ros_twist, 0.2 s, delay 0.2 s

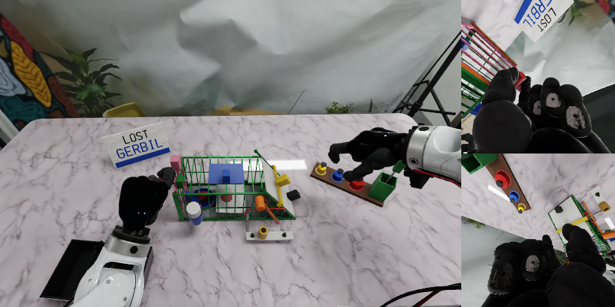R 520 -270 190, -9 43 -90, -98 -19 1, 37, tips -6 -124 198, -9 -176 195, 4 -124 128, 12 -119 122, 28 -129 114. L 500 157 155, 82 -14 -56, 56 0 83, 14, tips -20 143 182, -24 167 181, -11 135 117, 3 131 110, 8 131 91. Camera 160 -9 615, 69 1 -73, 2 -100 1

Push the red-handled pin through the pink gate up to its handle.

right_twist: {linear: {x: 0.044, y: 0.105, z: -0.213}, angular: {x: 0.33, y: 0.03, z: -0.43}}
right_gripper: {position: 0.040}
right_thumb: {thumb_x: 0.000, thumb_y: 0.000, thumb_z: 0.000}
right_index: {index_x: 0.000, index_y: 0.000, index_z: 0.000}
right_middle: {middle_x: 0.000, middle_y: 0.000, middle_z: 0.000}
right_ring: {ring_x: 0.000, ring_y: 0.000, ring_z: 0.000}
right_little: {little_x: 0.000, little_y: 0.000, little_z: 0.000}
left_twist: {linear: {x: -0.085, y: -0.001, z: 0.073}, angular: {x: -0.01, y: 0.00, z: -0.02}}
left_gripper: {position: 0.036}
left_thumb: {thumb_x: -0.005, thumb_y: -0.004, thumb_z: 0.002}
left_index: {index_x: -0.004, index_y: 0.005, index_z: 0.002}
left_middle: {middle_x: 0.000, middle_y: 0.000, middle_z: 0.000}
left_ring: {ring_x: 0.000, ring_y: 0.000, ring_z: 0.000}
left_little: {little_x: 0.000, little_y: 0.000, little_z: 0.000}
